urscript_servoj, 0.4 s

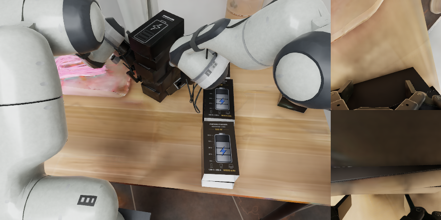R joints 29 48 11 -98 57 162 -78, 577 173 27, 13 55 -82, 87 -47 -17, 88. L joints 9 44 -1 -98 -46 127 -14, 645 275 28, 3 -58 -81, 83 -44 35, 88. Camera -47 51 780, 55 15 -82, 16 -98 -8
servoj([0.4997, 0.8309, 0.1843, -1.7030, 1.0014, 2.8331, -1.3535]) # right
rq_move(0) # right
servoj([0.1486, 0.7667, -0.0095, -1.7138, -0.8105, 2.2125, -0.2473]) # left
rq_move(0) # left

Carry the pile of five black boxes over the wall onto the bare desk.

servoj([0.4980, 0.8249, 0.1842, -1.7147, 1.0014, 2.8322, -1.3551]) # right
servoj([0.1484, 0.7692, -0.0095, -1.7115, -0.8105, 2.2115, -0.2473]) # left
